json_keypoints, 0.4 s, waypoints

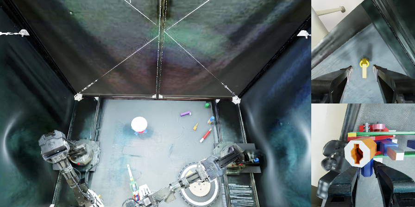R -254 65 66, -9 23 -97, 94 35 0, 20. L -244 340 33, -1 0 -100, 62 79 -1, 35. Camera -213 27 1238, 44 -1 -90, 1 -100 2
{"right": {"points": [-243.5, 37.7, 182.2, -272.6, 58.2, 65.9, -235.1, 72.1, 65.8]}, "left": {"points": [-243.1, 339.7, 152.9, -227.1, 361.3, 32.8, -261.1, 317.8, 33.1]}}

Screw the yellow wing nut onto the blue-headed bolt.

{"right": {"points": [-245.0, 36.7, 182.0, -268.3, 59.6, 65.7, -241.3, 69.8, 65.8]}, "left": {"points": [-242.8, 340.1, 151.7, -226.9, 360.6, 31.8, -258.9, 320.2, 31.7]}}
